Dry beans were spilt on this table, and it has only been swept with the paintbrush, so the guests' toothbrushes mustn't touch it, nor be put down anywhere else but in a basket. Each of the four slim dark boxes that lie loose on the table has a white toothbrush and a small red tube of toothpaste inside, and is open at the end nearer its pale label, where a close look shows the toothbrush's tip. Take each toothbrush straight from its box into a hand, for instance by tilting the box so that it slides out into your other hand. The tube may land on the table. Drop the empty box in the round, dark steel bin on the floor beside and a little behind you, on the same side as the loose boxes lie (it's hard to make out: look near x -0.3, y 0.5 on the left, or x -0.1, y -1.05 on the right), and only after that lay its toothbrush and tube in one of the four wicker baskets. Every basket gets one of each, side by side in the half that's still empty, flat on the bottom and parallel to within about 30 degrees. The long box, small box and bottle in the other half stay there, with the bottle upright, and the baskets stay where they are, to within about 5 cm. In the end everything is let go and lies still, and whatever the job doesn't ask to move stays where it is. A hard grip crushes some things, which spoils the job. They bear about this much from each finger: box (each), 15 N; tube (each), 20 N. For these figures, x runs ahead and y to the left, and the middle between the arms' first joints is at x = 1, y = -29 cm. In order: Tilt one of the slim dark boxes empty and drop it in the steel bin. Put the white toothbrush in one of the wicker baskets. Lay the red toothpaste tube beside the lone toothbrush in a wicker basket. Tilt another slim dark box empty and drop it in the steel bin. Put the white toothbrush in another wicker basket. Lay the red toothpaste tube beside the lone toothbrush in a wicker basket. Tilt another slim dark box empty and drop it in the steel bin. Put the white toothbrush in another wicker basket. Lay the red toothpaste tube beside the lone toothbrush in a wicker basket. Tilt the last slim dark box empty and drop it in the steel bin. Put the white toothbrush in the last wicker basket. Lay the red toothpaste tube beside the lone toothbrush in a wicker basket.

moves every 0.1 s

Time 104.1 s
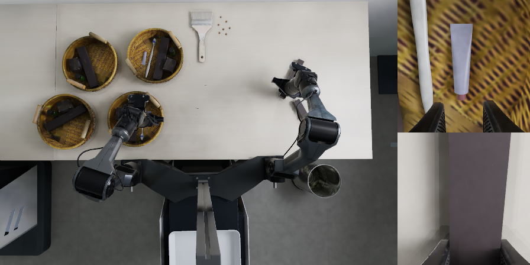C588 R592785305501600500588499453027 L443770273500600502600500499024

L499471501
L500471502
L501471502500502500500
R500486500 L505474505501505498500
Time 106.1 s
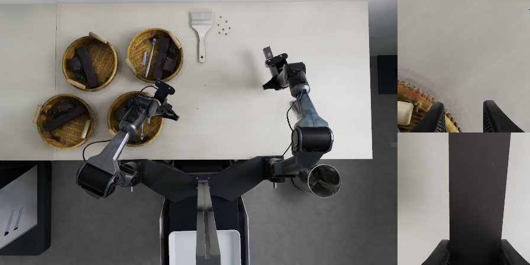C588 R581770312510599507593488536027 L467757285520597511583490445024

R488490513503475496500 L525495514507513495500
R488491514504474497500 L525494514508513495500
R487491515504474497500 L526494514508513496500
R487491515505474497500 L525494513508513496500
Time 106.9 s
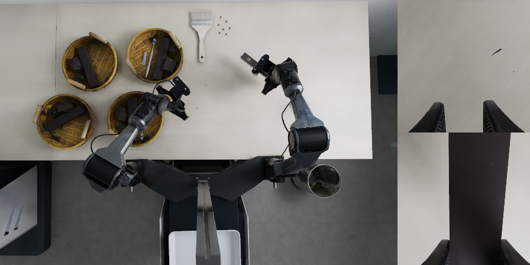C588 R574769317509598516558482579027 L481757291530594516564492423024

R486490515505475499500 L527495513509512496500
R485490515506475499500 L527496513509511496500
R484490515506475500500 L527497514508511496500
R483491514506475500500 L526499514507509496500
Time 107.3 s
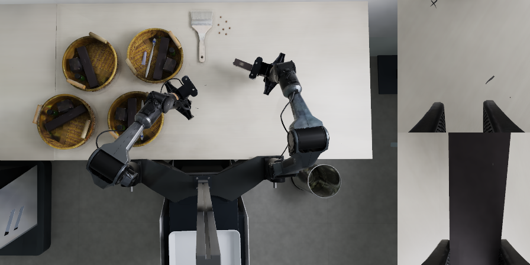C588 R571768319505598521533478592027 L488758293535592518554496416024

R483491514506475500500 L526501514506508497500
R482491514506476500500 L525503514506506497500
R482491515506476500500 L524505514505505498500
R481492515506476500500 L522507514504504498500
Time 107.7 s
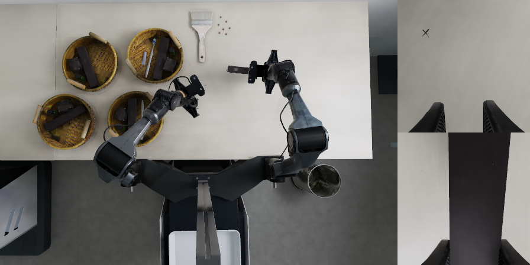C588 R567767322499597526507474596027 L495762296538591519548499412024

R481493515506475500500 L521508513504503498500
R481494515506475500500 L520509513503502498500
R481494515506476500500 L519510513503501498500
R477494512506476500500 L519511513502500498500
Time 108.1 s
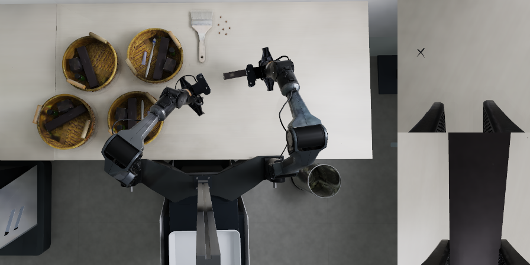C588 R562767325493595529480470593027 L500767299538590519546499411024

R474494509506477500500 L518511512502500498500
R479495506505484501500 L514506510502500498500
R481495503504489501500 L511502508502500498500
R483496500502494502500 L509499508503500498500
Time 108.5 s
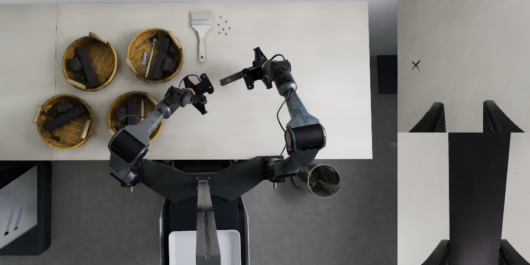C588 R557766326488594531462466586027 L503772300538590519546499411024

R484497497501495502500 L509499507503500498500
R485496496501496502500 L509498507502500498500
R487496497501497502500 L508498507
R487494497501498502500 L508498507
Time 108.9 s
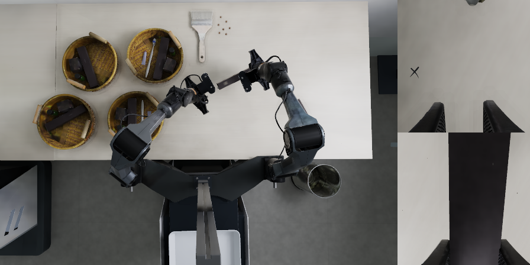C588 R553767325486594530458467585027 L504773301538590519547499412024

R487493498501498502500 L507498506
R487493498502498502500 L507498506502501498500
R490493499 L507496506503501498500
R493493500 L506494506503501498500
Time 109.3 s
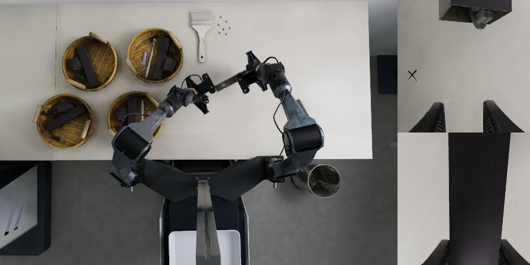C588 R551767323485594530456467584027 L505774301538590519546499411024

R495493501 L506493506
R496492502 L505494505
R496494501 L505494505
R498496501 L504495504
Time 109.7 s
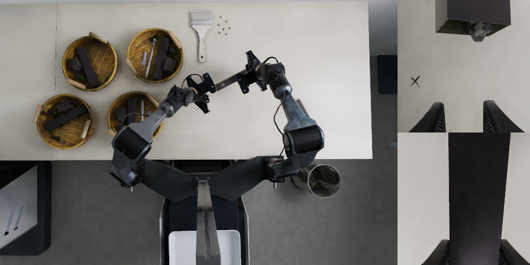C588 R550766324484594531457465583027 L506774302539590520546500411024

R499498501 L502496503
L501498501
hold
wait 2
R502496503500499499500 L501505501500500500495
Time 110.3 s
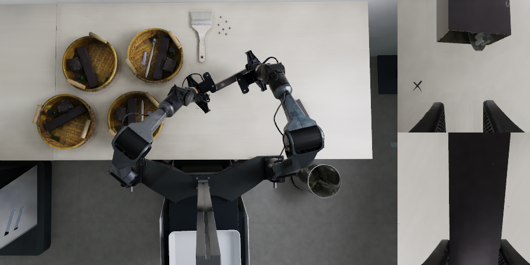C588 R550766324484594531457465583027 L506773302540589521546500411023

R504492506501499498500 L503511502500500500495
R505490505501499496500 L504517502500500500494
R506491502501500494500 L504519502499500500494
R508490499501500492500 L504519502499500500494
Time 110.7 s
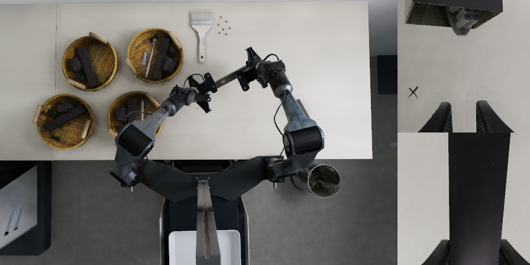C588 R550762326486593534455463582027 L507778303540589521546500411015

R507487499502500492500 L505519502500500500494
R507483499503500490500 L503513502500500500495
R507480499504501489500 L502507501500500500495
R507476499505501487500 L501502500500500500495
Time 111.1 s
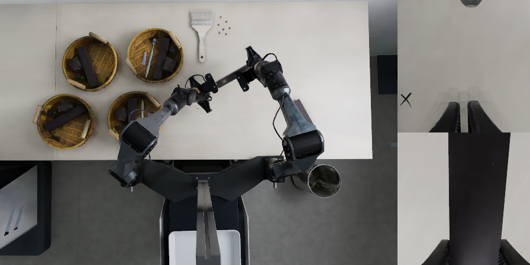C588 R551757327495592539451464580027 L508782303540589521546500411004

R508473499505502486500 L500501500500500501495
R506469498506502484500
R505466497507502482500
R500465495508502482500
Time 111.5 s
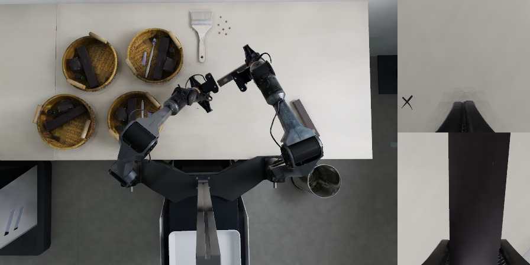C588 R551746327509588546445466577027 L509781304540589521546501411000

R497466493508502481500
R494467492509503481500 L499501499499500500507
R492468491509503481500
R497478494506503487500
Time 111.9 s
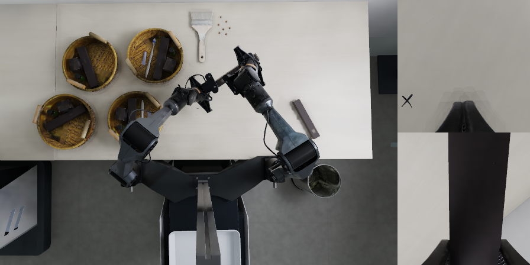C588 R546736324524580555439469573027 L508782304540589521546501411000

R503487496503503492500
R507495499501503496500
R507497500501502497500
R513508503498502503500
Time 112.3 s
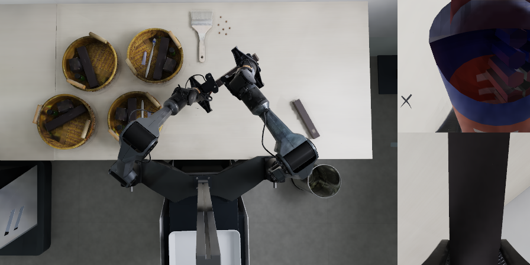C588 R546735324526579556438469573027 L509782303540589521546500411000

R518519507495502509500
R520530508491501514500
R517535509491499517500
R512538508490499517500
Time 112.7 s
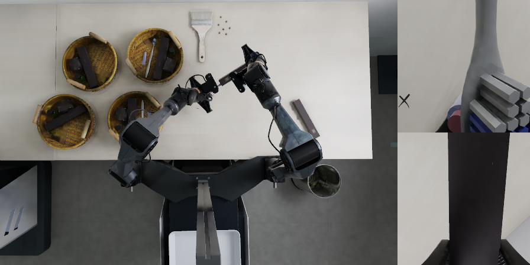C588 R553742326516586548445467577027 L509782303540589520546500411000

R509537507491499516500
R506530504493499512500
R504528503494499510500
R503526502494499509500
